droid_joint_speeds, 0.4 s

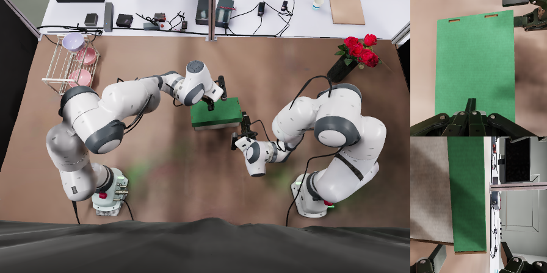R joints 34 27 31 -151 -124 97 77, 359 -177 87, 96 15 -25, 25 3 97, 76. L joints -65 23 12 -111 -20 143 43, 395 -6 145, 0 -21 -98, -99 -15 3, 0. Camera -147 4 1219, 32 2 -95, 3 -100 -1

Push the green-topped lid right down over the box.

[0.01, 0.01, 0.00, 0.01, 0.02, -0.03, 0.00, 0.43, 0.04, 0.00, -0.04, 0.00, 0.04, 0.01, -0.03, 1.00]
